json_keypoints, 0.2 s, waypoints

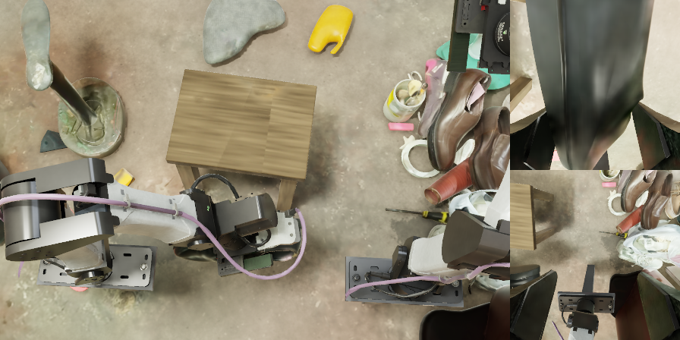R 279 -322 606, 48 1 -88, 0 -100 -1, 87. L 57 26 257, 3 -38 -92, -98 -17 4, 75. Camera -115 -15 1292, 30 2 -95, 5 -100 0
{"right": {"points": [221.6, -322.9, 711.1, 278.6, -268.5, 605.9, 279.1, -375.5, 605.3]}, "left": {"points": [53.9, 71.4, 367.5, 10.4, 17.3, 258.6, 103.8, 33.7, 254.6]}}

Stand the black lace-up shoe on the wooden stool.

{"right": {"points": [206.7, -305.8, 693.5, 269.1, -249.2, 594.3, 268.9, -350.0, 588.0]}, "left": {"points": [76.4, 61.0, 396.8, 32.5, 0.6, 296.5, 100.4, 13.0, 283.9]}}
